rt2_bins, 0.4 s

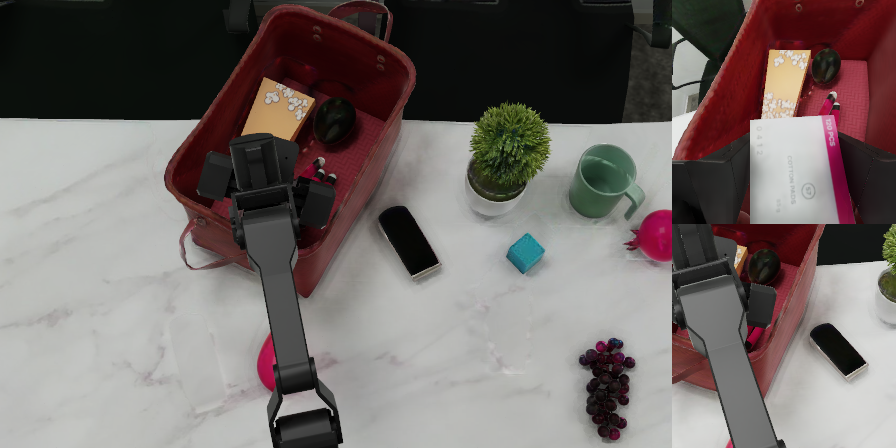R 599 -89 184, 65 -17 -74, -49 -84 -23, 57. Camera -27 14 1504, 37 -12 -92, -32 -95 0

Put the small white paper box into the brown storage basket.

0 137 138 103 137 131 122 102
